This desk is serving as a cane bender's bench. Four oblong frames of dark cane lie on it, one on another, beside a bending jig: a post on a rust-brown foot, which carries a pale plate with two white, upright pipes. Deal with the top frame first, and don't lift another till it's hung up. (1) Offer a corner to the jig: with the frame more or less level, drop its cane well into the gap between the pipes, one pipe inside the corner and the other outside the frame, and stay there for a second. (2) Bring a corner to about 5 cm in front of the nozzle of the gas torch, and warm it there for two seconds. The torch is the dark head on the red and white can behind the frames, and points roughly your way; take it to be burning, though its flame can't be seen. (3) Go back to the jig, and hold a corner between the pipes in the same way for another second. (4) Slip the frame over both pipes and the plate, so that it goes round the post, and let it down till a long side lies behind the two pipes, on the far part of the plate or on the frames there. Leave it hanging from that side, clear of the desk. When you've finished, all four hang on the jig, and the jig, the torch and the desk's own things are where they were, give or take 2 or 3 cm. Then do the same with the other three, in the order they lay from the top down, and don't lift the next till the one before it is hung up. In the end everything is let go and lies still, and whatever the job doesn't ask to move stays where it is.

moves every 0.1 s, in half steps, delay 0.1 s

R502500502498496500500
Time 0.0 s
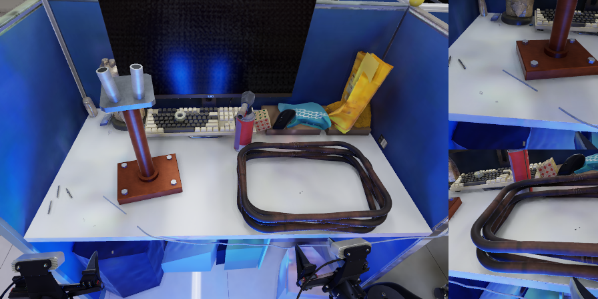C545 R559645319470519593595517527088 L426645309493525596599495509088

R504502504496492498500
R503500510496480498492
R503494516496470496492
R500490520497460494492
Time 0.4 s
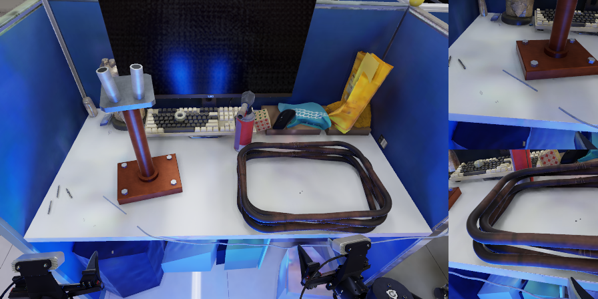C545 R562648321463526589592519533081 L426645309493525596599495509088

R500488522497456492500
R502488522499454490495
R502492520499454488500
R504498520499454486494
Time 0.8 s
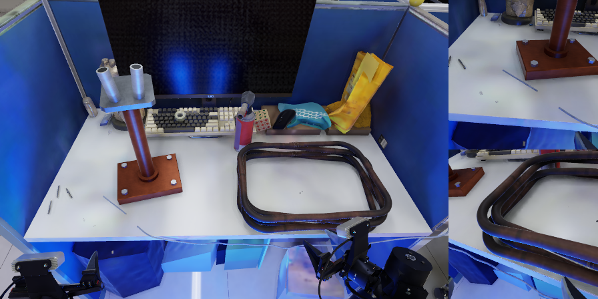C545 R563648325442534574582519555074 L426645309493525596599495509088

R506504519495454486495
R507506515495456488494
R505508512495456488500
R505508510495456488494
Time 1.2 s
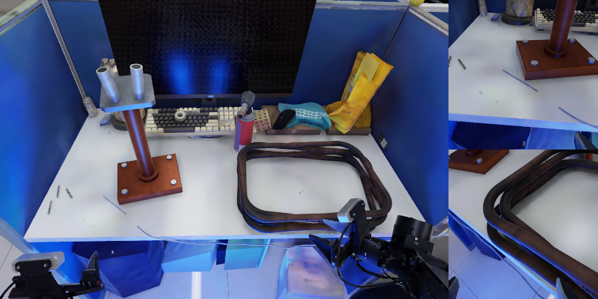C545 R566649331428543555566516573067 L426645309493525596599495509088

R507506511495456488500
R507506509495456490494
R507506509495456488500
R507508509495458486495
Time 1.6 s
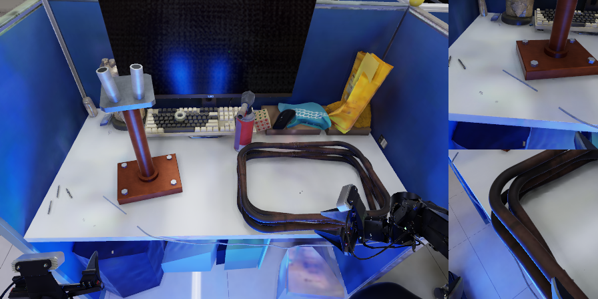C545 R568651335421550536548514587061 L426645309493525596599495509088

R507506509495458486500
R509506509495458486494
R509506507495458486495
R510506505495462488494
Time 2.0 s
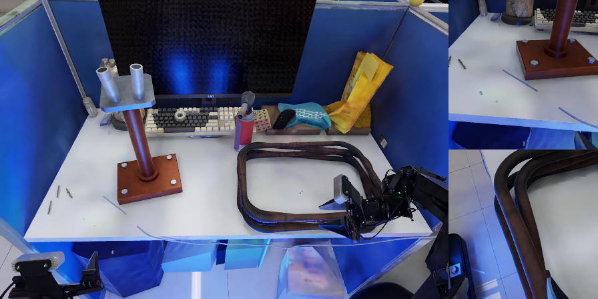C545 R572653340421560511522510597053 L426645309493525596599495509088

R508504501495468490500
R506500499495474491500
R503496494496484498500
R503496494496486498500
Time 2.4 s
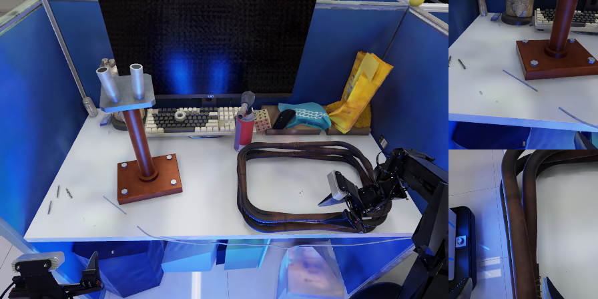C545 R573654343424565499507509599049 L426645309493525596599495509088

R504498498496484496500
R504498500497480494500
R504498498497480494500
R501496494494486497500
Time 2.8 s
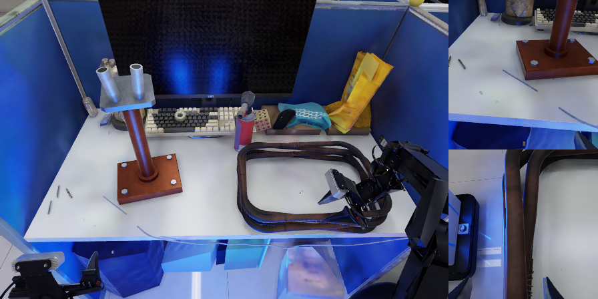C545 R575655345428569492497508600049 L426645309493525596599495509088

R499494490494494499500
R497494488494498501500
R497494490
R497492490
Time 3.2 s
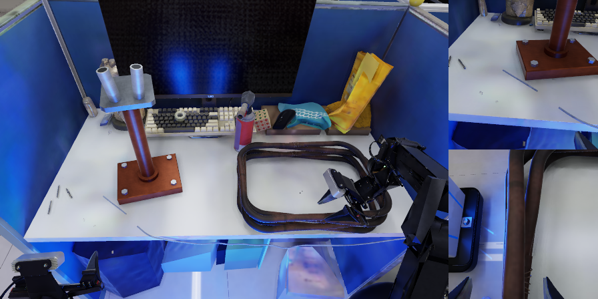C545 R575656345429570489493509599049 L426645309493525596599495509088

R497492490
R499494492
R498496496
hold
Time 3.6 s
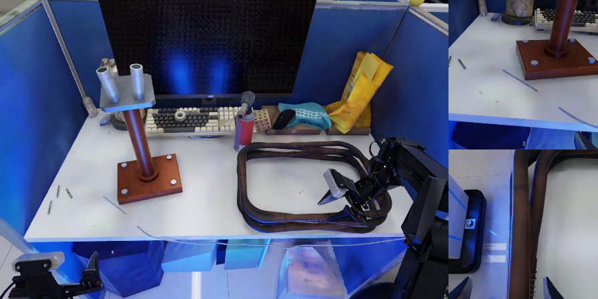C545 R575655344429569487492511599049 L426645309493525596599495509088

hold
hold
R508518505498500500500
R515538509494498499500
R515550509492498499500
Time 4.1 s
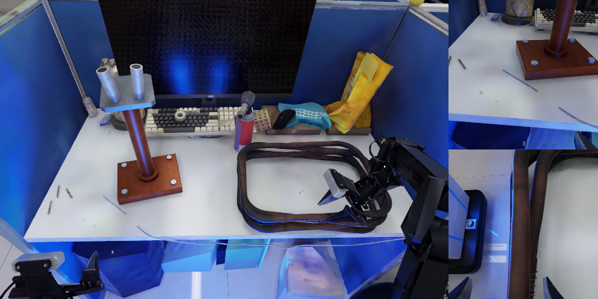C545 R575656344429569486492512599049 L426645309493525596599495509088

R510548505492498499500
R504530504496500500492
R502518502498500500492
R502508502500500500488
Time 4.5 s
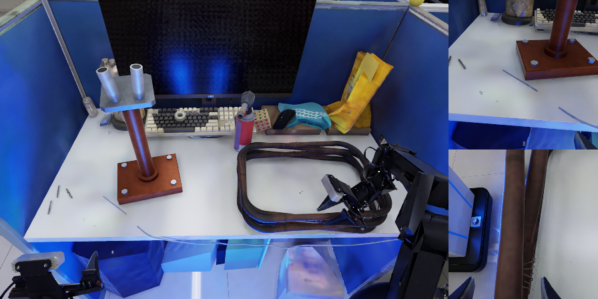C545 R577663345429568483491516598044 L426645309493525596599495509088

R502508502500500500491
R500506502500500500495
R500506500
R500504500
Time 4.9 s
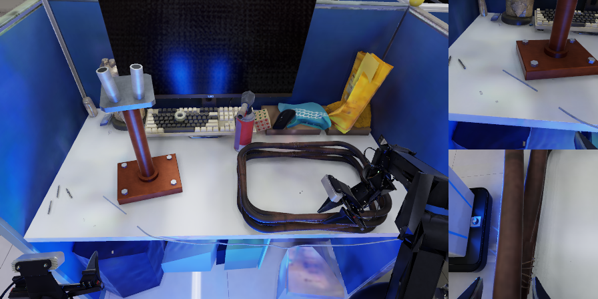C545 R577664345429568482491516598034 L426645309493525596599495509088

R500504500
R500504500500500500492
R500504500500500500492
R500502500500500500495
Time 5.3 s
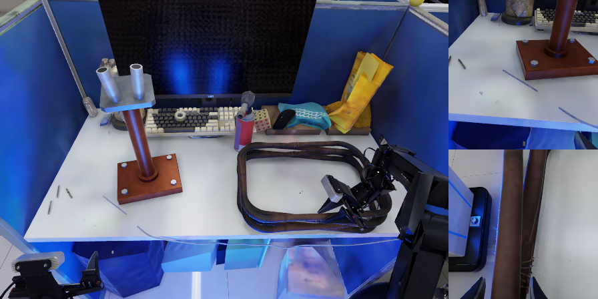C545 R577664345429568483491516598027 L426645309493525596599495509088

hold
hold
hold
R500500500498500500474
R500500500500500500474
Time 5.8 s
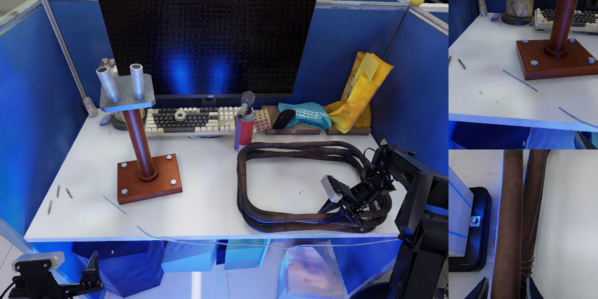C545 R577664345429568483491516598019 L426645309493525596599495509088

R500500500500500500481
R500500500500500500481
R500500500500500500481
R500492500504500500490
R500482500508500501490
R491464493512500501490
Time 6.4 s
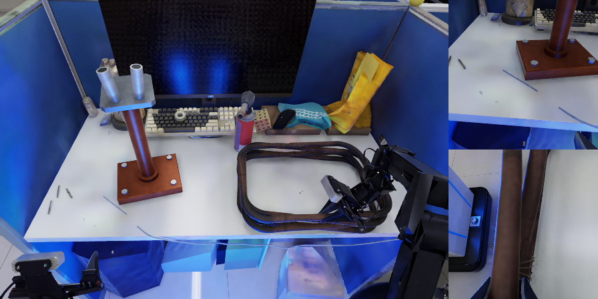C545 R577664345429568482491516598019 L426645309493525596599495509088

R481446490516500503490
R467436489515500509490
R455438484511500513490
R465456491509502513490
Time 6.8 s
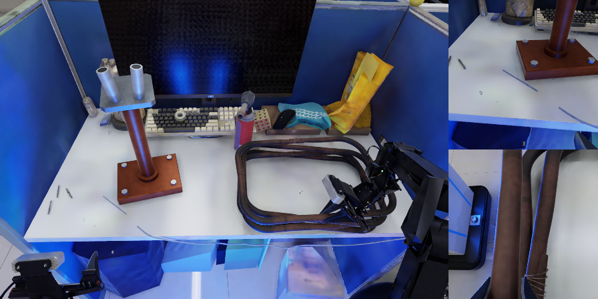C545 R573657340429569484490513599019 L426645309493525596599495509088

R480472504509502511490
R491482513509504509490
R493484513507504507490
R493484513507504507490
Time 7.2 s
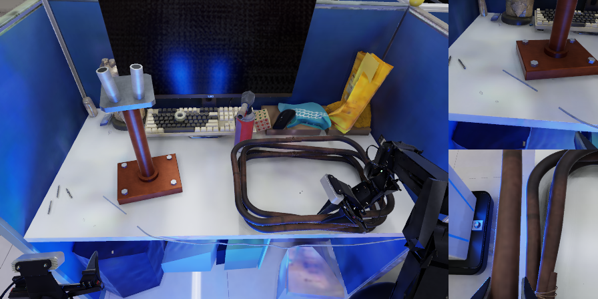C545 R572655339429568484489513599019 L426645309493525596599495509088

R491484511507504507490
R493486509507502507490
R497490508506500505490
R500496504
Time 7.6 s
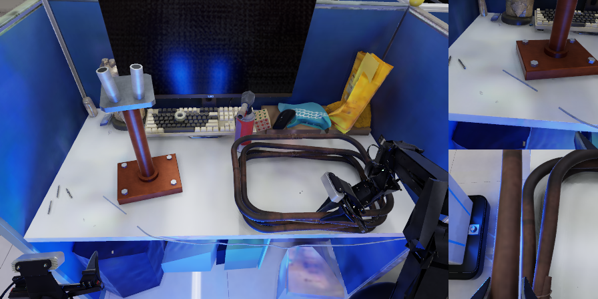C545 R571653340427567487490509599019 L426645309493525596599495509088

hold
hold
hold
R493496493
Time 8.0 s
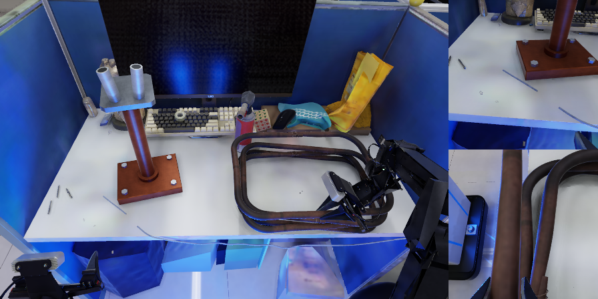C545 R571653340426566487490509599019 L426645309493525596599495509088

R487492487498502502490
R473482467496504502490
R462474456494504501490
R458468450494504501490
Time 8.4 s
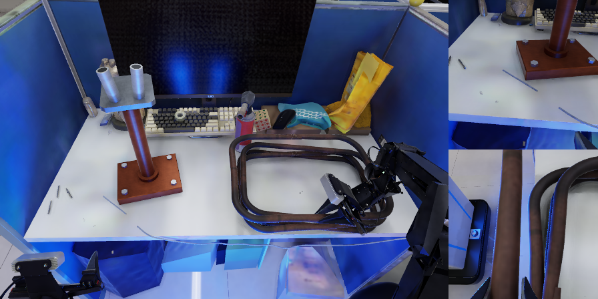C545 R567650334425565486491511599019 L426645309493525596599495509088

R456468450494506503490
R456470450494506503490
R456470454496506504490
R456468454498506504490
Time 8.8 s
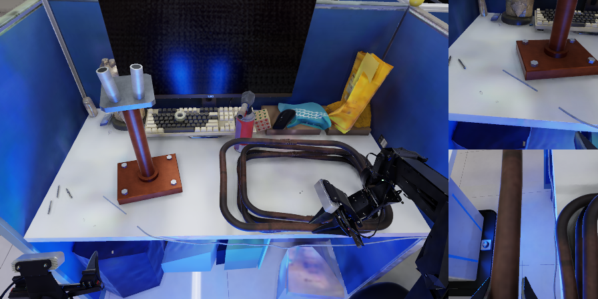C545 R558643324424563485493514599019 L426645309493525596599495509088

R454466456498508504490
R442452455499508506490
R430440454499510508490
R422428471501512510490
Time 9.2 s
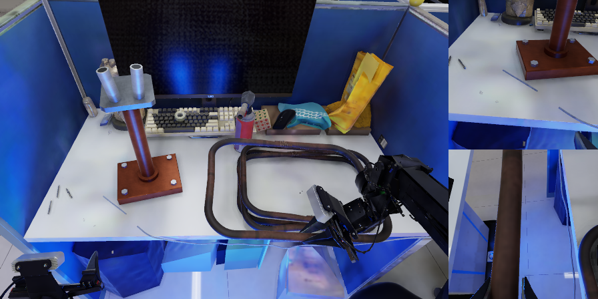C545 R547634314421561488495513599019 L426645309493525596599495509088

R421422489501514512490
R423420513503516512490
R423416531505516514490
R425416548505518514490
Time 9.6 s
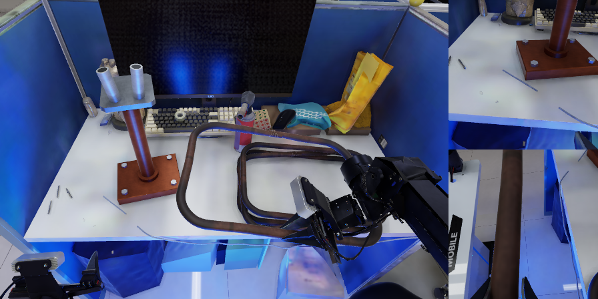C545 R532619312417555494501512599019 L426645309493525596599495509088

R427418556507518515490
R426420566509520513490
R427420572511522511490
R428426582511526509490
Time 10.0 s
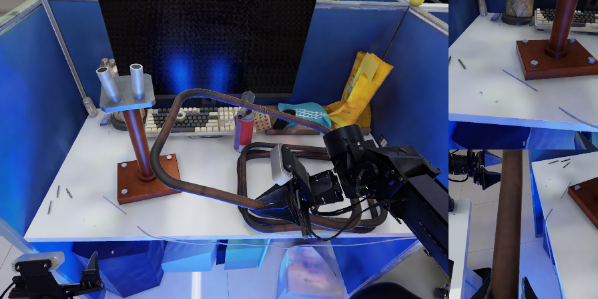C545 R517604320412547502508511599019 L426645309493525596599495509088

R428430586511528509490
R425434592511530507490
R425432594513532507490
R436442589514532505490
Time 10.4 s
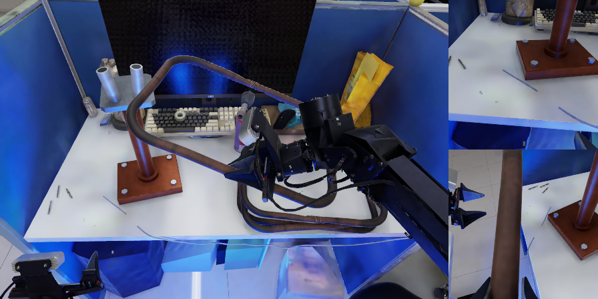C545 R505594330411544512518511598019 L426645309493525596599495509088

R446452584514532505490
R451456580514530505490
R450460582514530503490
R455464578514530501490
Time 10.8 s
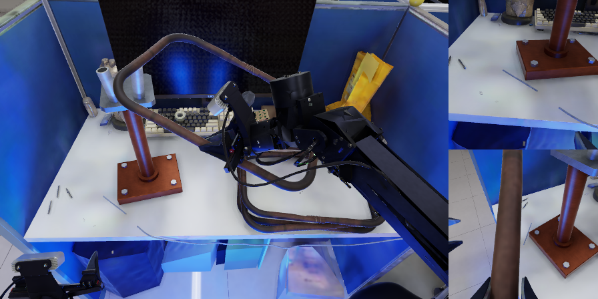C545 R492588343413542525531509594019 L426645309493525596599495509088

R463470571514528501490
R474472562512526501490
R488476547510520503490
R490480543510520501490
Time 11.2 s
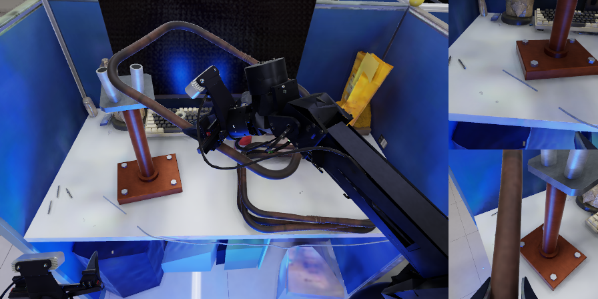C545 R486586350416543533539508592019 L426645309493525596599495509088

R490482543510518501490
R488482545512518501490
R492482541512518501490
R494480540512518501490
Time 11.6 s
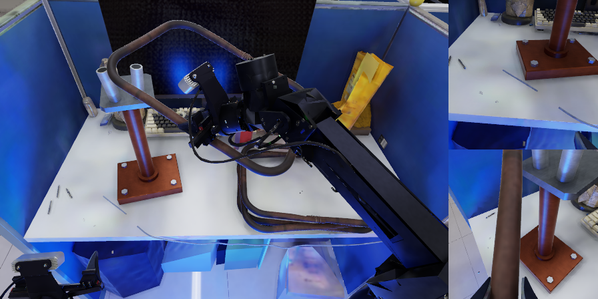C545 R483587353417544535542508590019 L426645309493525596599495509088

R495480538512518501490
R495480538510518501490
R493482537510516501490
R497482534510514501490
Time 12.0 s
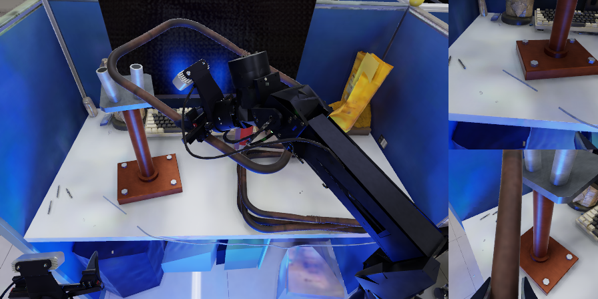C545 R481587356419546538546507589019 L426645309493525596599495509088

R501482528512514503490
R506478525512514503490
R504476524514514503490
R506472525514512503490
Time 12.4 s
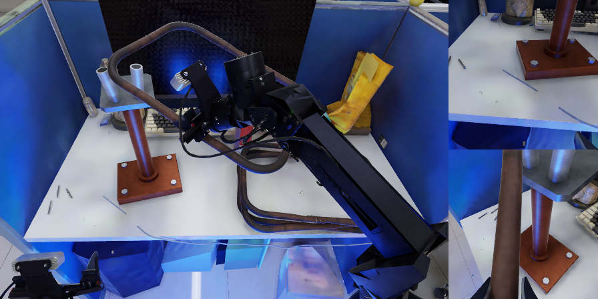C545 R481588356420547538546508588019 L426645309493525596599495509088

R504472524514512505490
R504476520512510505490
R503486512506506503490
R504494504
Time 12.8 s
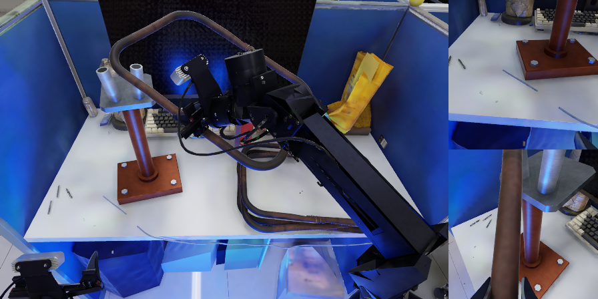C545 R481585359421543543550504587019 L426645309493525596599495509088

R502496502
hold
hold
hold
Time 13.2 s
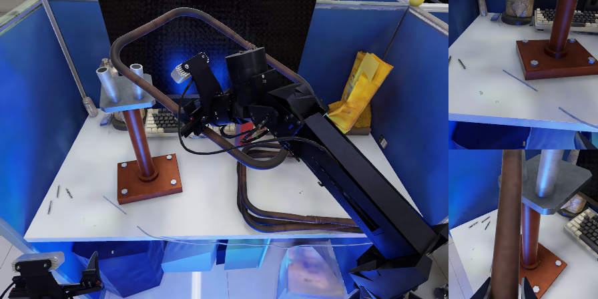C545 R481584359421543544550504586019 L426645309493525596599495509088

hold
R502504502498502496490
R504504504499502494490
R508524505493502489490
R508542503489500483490
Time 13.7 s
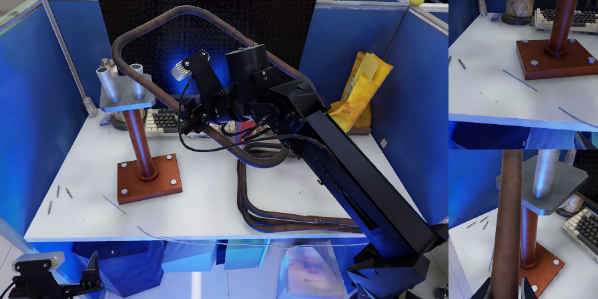C545 R482584359422544545551503586019 L426645309493525596599495509088

R506558499488500481490
R506564497488502479490
R504550496491500483490
R500538496495500488490
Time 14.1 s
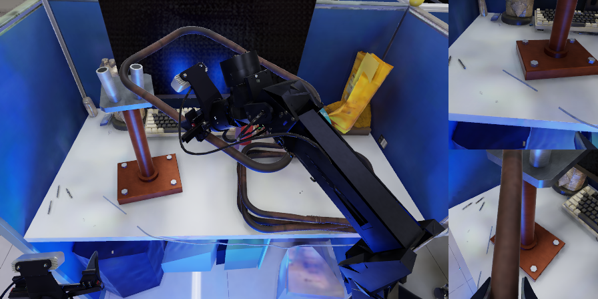C545 R483592359428555542553504585019 L426645309493525596599495509088

R498522498499498494490
R500510498
hold
hold
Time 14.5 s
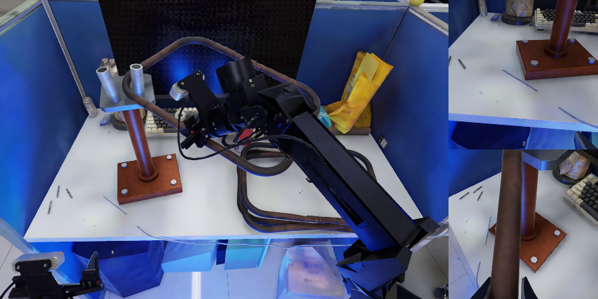C545 R483596359430558541553504585019 L426645309493525596599495509088

hold
hold
hold
hold
hold
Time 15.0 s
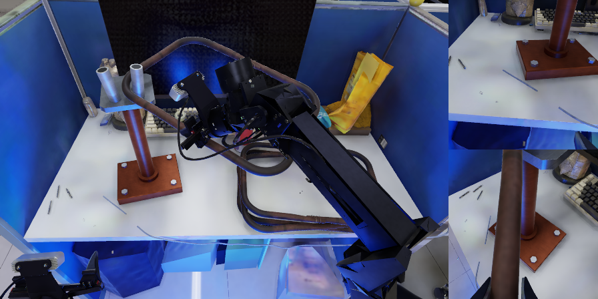C545 R483596359430558541552503585019 L426645309493525596599495509088

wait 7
R498492502502500502490
R498484502503500506490
R498462504507500513490
R495442506510498519490
R497442506510498519490
R498446504511500517490
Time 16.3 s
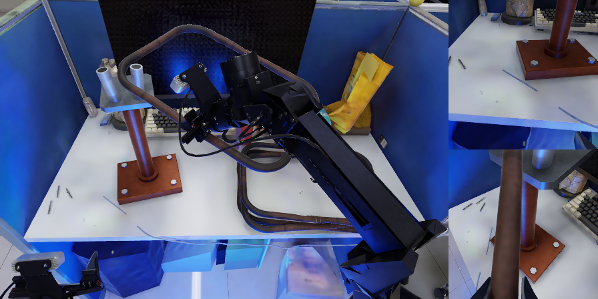C545 R483589360425550543551503586019 L426645309493525596599495509088

R505464484507500513490
R515480467503500508490
R527494450
R529500440498500504490
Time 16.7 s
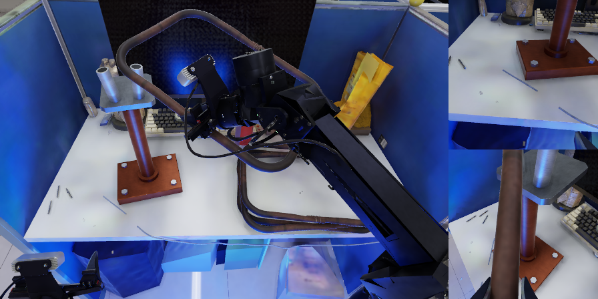C545 R486584356423545545551502586019 L426645309493525596599495509088

R525502450
R524510452498502502490
R529520448496502500490
R533524443494502497490
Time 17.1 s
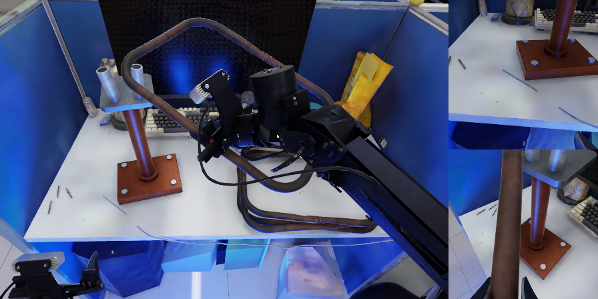C545 R492586344422545544550504586019 L426645309493525596599495509088

R531526447496502496490
R531534449494504495490
R529540450492504495490
R528546452493504493490
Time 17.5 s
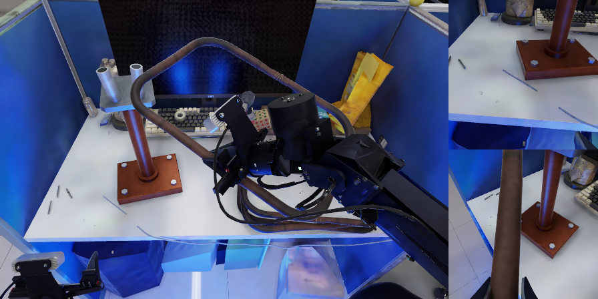C545 R499592330424549542551505586019 L426645309493525596599495509088

R528548454493502491490
R528550456493502491490
R528554456491502491490
R528558456491502491490
